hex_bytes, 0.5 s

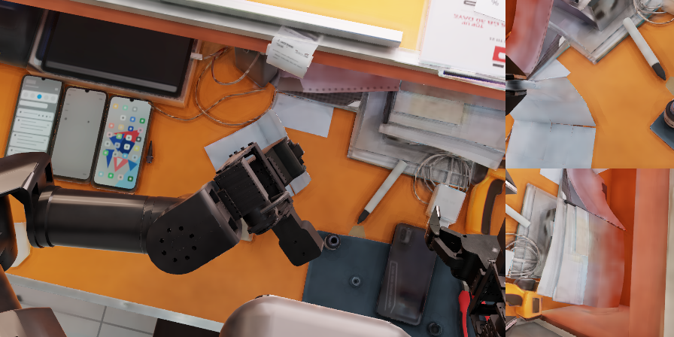R 318 888 131, 6 60 80, 100 1 -9, 107. L 55 954 234, 29 83 48, -79 49 -36, 9. Camera 1072, 0 98 21, 100 0 0

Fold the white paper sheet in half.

8008008008008008000007BCB4C73BA4280A746FFF
